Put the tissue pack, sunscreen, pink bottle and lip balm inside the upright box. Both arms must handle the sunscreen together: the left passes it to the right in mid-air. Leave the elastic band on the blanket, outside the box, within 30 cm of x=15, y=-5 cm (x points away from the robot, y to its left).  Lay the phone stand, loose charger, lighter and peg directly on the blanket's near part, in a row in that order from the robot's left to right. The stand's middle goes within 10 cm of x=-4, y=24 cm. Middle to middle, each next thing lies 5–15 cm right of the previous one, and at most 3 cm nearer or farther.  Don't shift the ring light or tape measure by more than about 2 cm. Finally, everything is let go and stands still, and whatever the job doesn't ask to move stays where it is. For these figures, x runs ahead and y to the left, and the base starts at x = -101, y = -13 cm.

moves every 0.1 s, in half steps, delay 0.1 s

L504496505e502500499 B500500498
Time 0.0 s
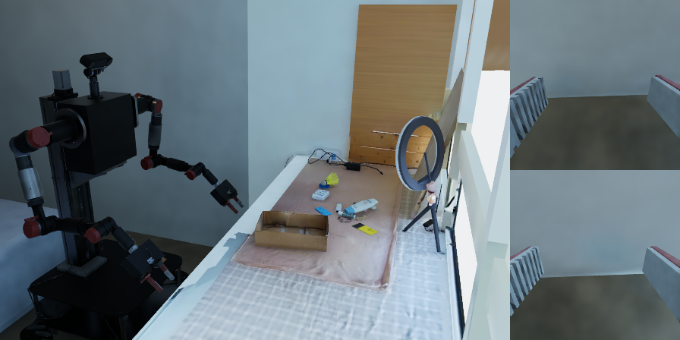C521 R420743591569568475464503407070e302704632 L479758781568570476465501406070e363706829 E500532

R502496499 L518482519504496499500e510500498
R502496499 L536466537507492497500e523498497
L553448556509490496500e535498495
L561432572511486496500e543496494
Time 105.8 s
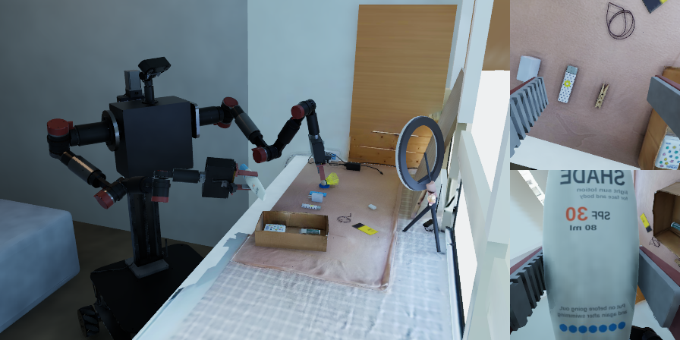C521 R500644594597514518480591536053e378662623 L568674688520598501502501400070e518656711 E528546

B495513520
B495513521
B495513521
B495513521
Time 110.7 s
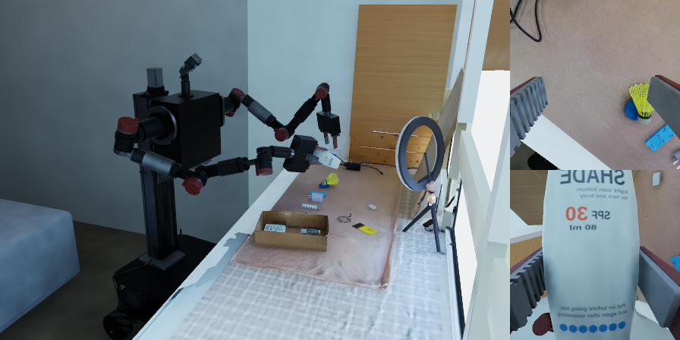C521 R568653678581528552469595497053e445663655 L594674795518598509542501409070e539656796 E528546

R462618408400480504490e492504452
R453620384396478508490e490504448
R446610368399478514490e486506449
R438600357405476522490e486504449
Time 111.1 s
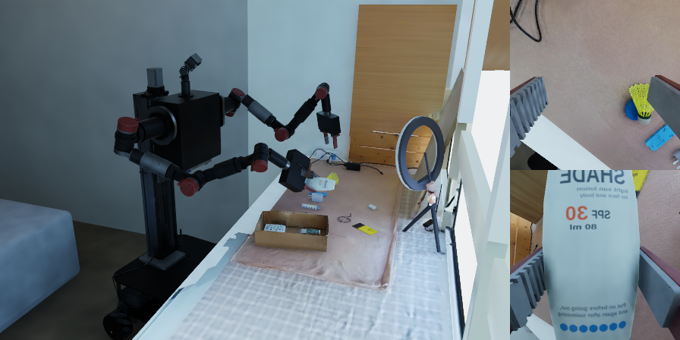C521 R559677658572563529472564428053e443664646 L594674795518598509542501409070e539656796 E528546

R434580359417478526490e486502455
R439558375431482523490e486504463
R452538404449486520490e489504470
R469520441471494513490e493500482
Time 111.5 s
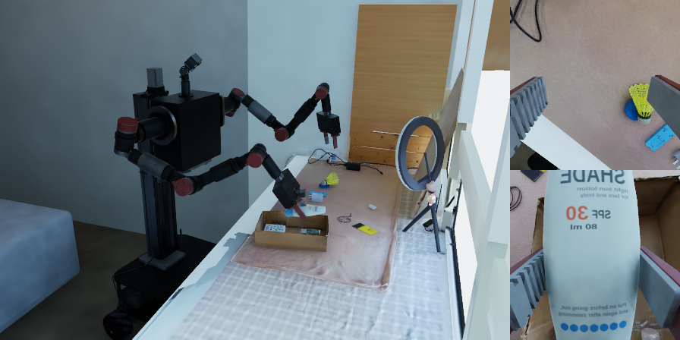C521 R547692633558582499479514403053e441665638 L594674795518598509542501409070e539656796 E528546

R489506478488498505490e496502492
R498502496
hold
hold
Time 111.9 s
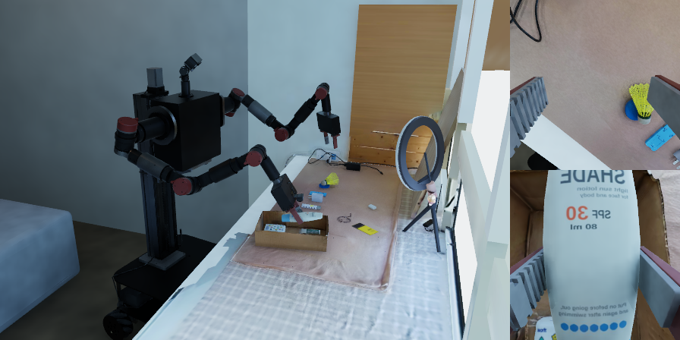C521 R543695626553584490482500402053e440665635 L594674795518598509542501409070e539656796 E528546

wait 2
R502512500
R506522502502502500490
R506526504
R504520500500502500490
R502520500e497516522
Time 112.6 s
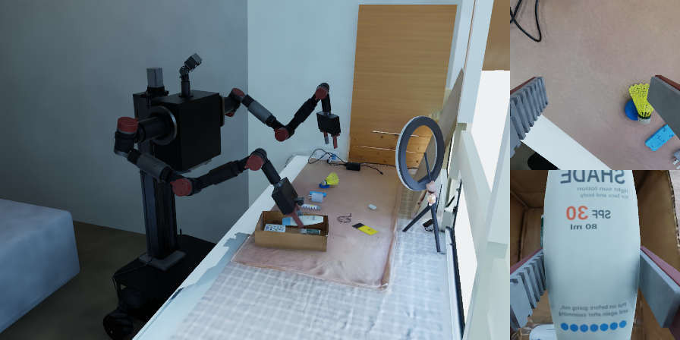C521 R544699626553584490481500402053e440666636 L594674795518598509542501409070e539656796 E528546

R500526500e497520524
R500530504
R500528502
R500522500
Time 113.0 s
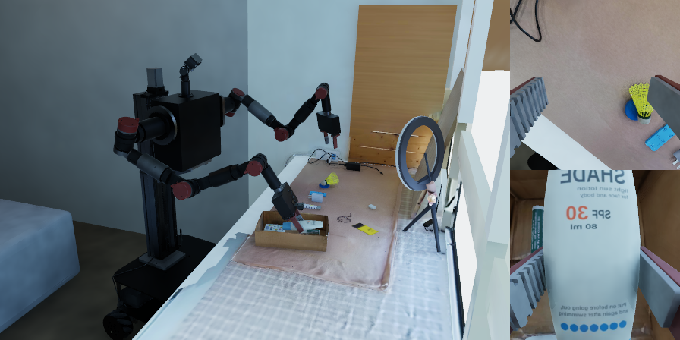C521 R544705626553584490481500402053e439669639 L594674795518598509542501409070e539656796 E528546

R500524500
R500528500
R500528500
R500528500e495516518
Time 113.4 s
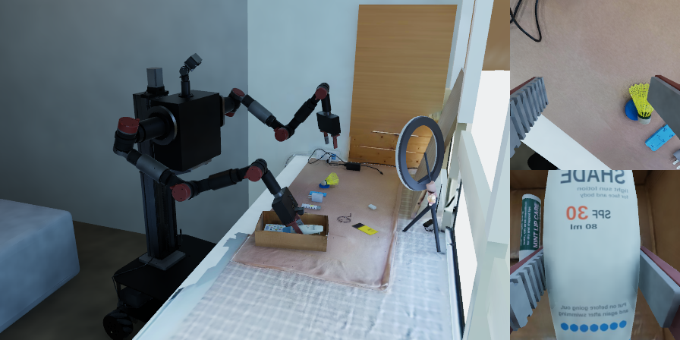C521 R544710626553584490481500402053e438671640 L594674795518598509542501409070e539656796 E528546

R500522500e497514520
R500514504
R500512502
R500506500500500500514
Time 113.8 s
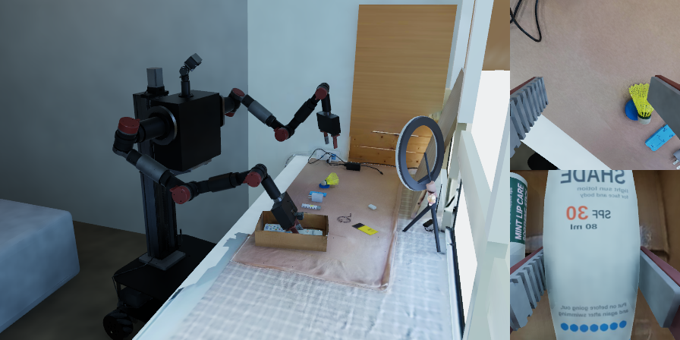C521 R544714626553584490481500402053e437673642 L594674795518598509542501409070e539656796 E528546

R500502500500500500510
R500500500500500500507
hold
hold
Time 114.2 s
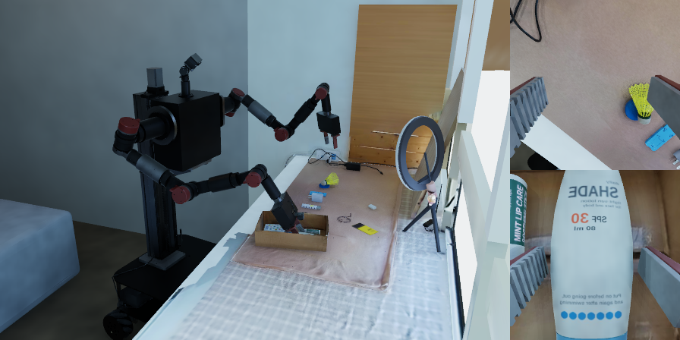C521 R544714626553584490481500402063e437673642 L594674795518598509542501409070e539656796 E528546

hold
R500482500
R500464500
R500448500
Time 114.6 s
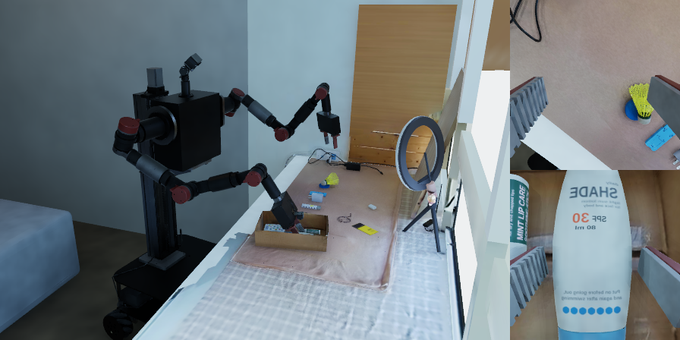C521 R544712626553584490481500402063e438672642 L594674795518598509542501409070e539656796 E528546

R500440500
R502438500
R500438500e516476509
R482424511500500498507e515484515
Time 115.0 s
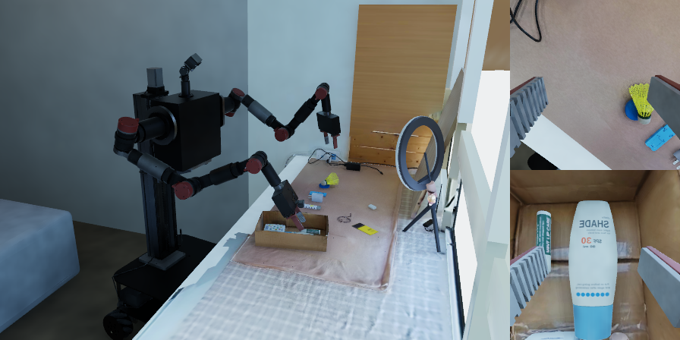C521 R544700626553584490481500402063e441668641 L594674795518598509542501409070e539656796 E528546

R467410521500500498507
R461408524
R461406524
R477446513
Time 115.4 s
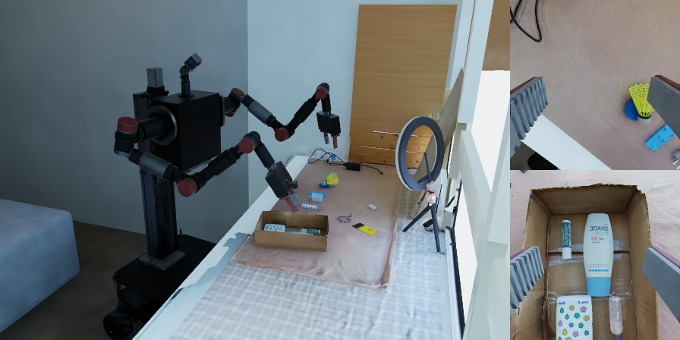C521 R538684630554584489481500402070e443664643 L594674795518598509542501409070e539656796 E528546

R494486502
hold
hold
hold
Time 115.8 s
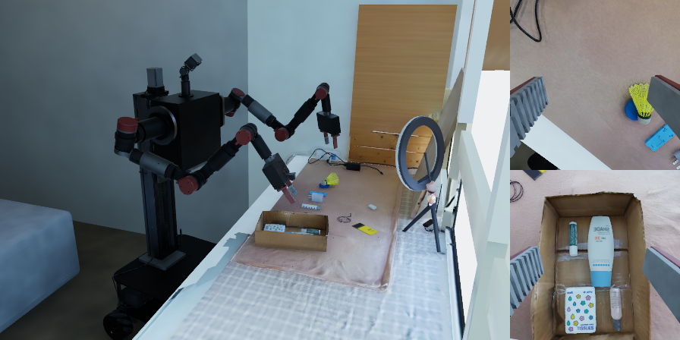C521 R536676632554583490481500402070e444662643 L594674795518598509542501409070e539656796 E528546

hold
hold
hold
hold
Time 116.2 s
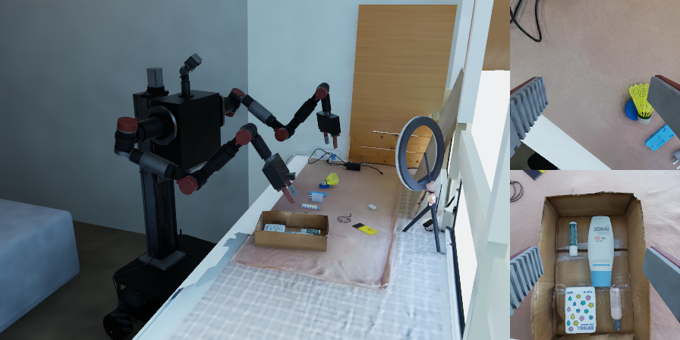C521 R536676632554583490481500402070e444662643 L594674795518598509542501409070e539656796 E528546

hold
hold
hold
hold
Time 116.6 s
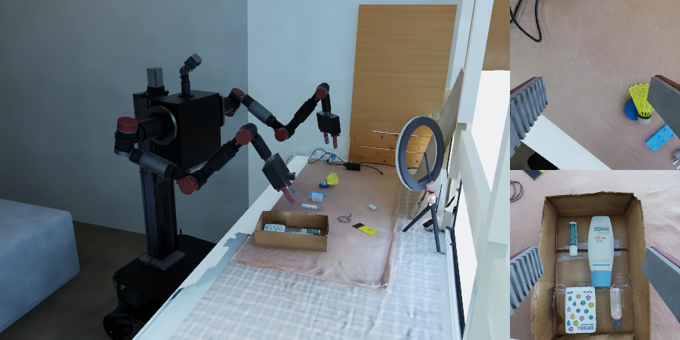C521 R536676632554583490481500402070e444662643 L594674795518598509542501409070e539656796 E528546

hold
hold
hold
hold
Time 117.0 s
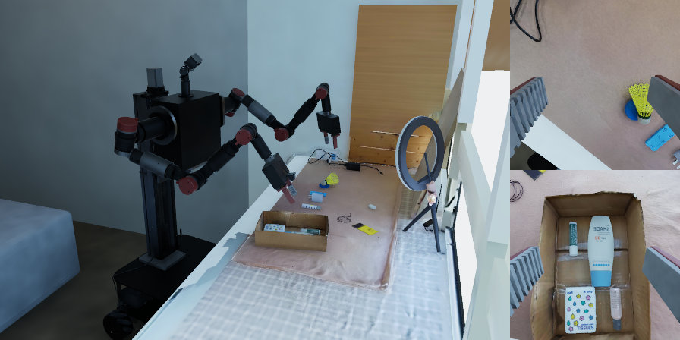C521 R536676632554583490481500402070e444662643 L594674795518598509542501409070e539656796 E528546

done
